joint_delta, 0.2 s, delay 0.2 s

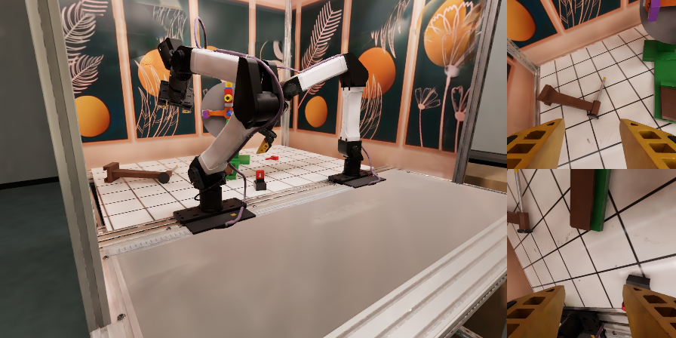R joints 70 92 69 -36 10 95, 170 58 137, 34 40 -85, -39 -76 -52, 51. L joints 13 43 55 -46 19 27, 251 307 283, 84 -14 -53, -29 -93 -22, 48. Camera -667 608 328, 80 -54 -26, -55 -83 0

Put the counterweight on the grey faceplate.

R538636698229443524501 L662558622304630527501
